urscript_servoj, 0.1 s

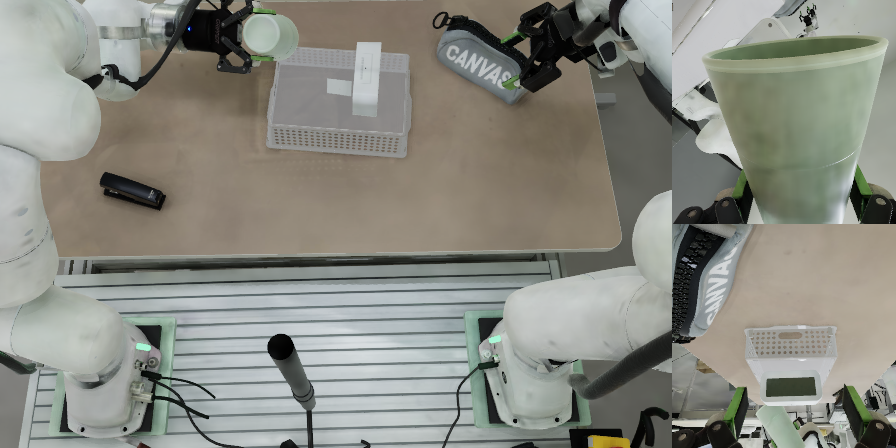R joints 9 -18 -17 -137 36 115 74, 455 -343 188, 6 58 -82, -99 10 0, 82. L joints -18 24 14 -115 -94 78 -2, 520 73 197, -18 -98 10, 80 -9 59, 74. Camera -182 -28 1085, 35 -1 -94, -2 -100 0
servoj([0.1628, -0.3073, -0.3011, -2.3917, 0.6264, 2.0103, 1.2909]) # right
rq_move(0) # right
servoj([-0.3214, 0.4159, 0.2478, -2.0139, -1.6438, 1.3648, -0.0433]) # left
rq_move(26) # left

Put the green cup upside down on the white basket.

servoj([-0.3529, 0.3659, 0.2179, -2.0771, -1.7002, 1.4314, -0.2836]) # left
rq_move(153) # left
